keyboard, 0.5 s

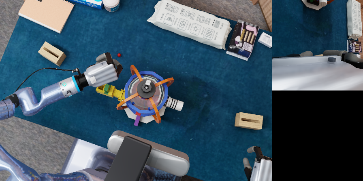R 373 1079 -40, -35 76 55, 29 -47 83, 21, tips -23 85 132, -28 124 132, -29 84 76, -47 87 73, -63 88 64. L -99 1104 290, 13 83 54, 98 -19 5, 23, tips 32 86 132, 37 129 131, 36 85 76, 53 87 71, 71 91 66. Camera 1363, 0 99 17, 100 0 0

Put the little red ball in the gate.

R> z5 L> d14 f98 w53 k20 q11 j1 z7
